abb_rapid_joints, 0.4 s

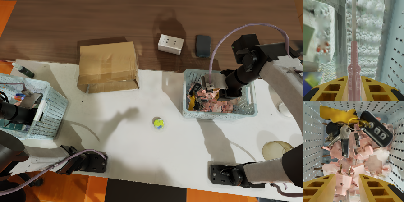R joints 11 98 81 -73 -15 -86, 297 -208 131, -5 26 -96, 99 12 -2, 26. L joints 55 92 58 -59 6 60, 157 510 58, 4 -10 -99, -8 -99 9, 12. Camera 53 0 719, 31 6 -95, 8 -100 -4
T_ROB_R: MoveAbsJ [10.9,98.4,80.9,-72.6,-15.1,-85.7], vmax, fine, tool0;
T_ROB_R: g_MoveTo 25.7;
T_ROB_L: MoveAbsJ [54.8,92.2,57.9,-59.2,5.8,59.9], vmax, fine, tool0;
T_ROB_L: g_MoveTo 11.5;

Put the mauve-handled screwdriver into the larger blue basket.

T_ROB_R: g_MoveTo 24.9;
T_ROB_L: MoveAbsJ [54.4,93.4,57.6,-58.3,6.4,59.3], vmax, fine, tool0;
T_ROB_L: g_MoveTo 24.9;
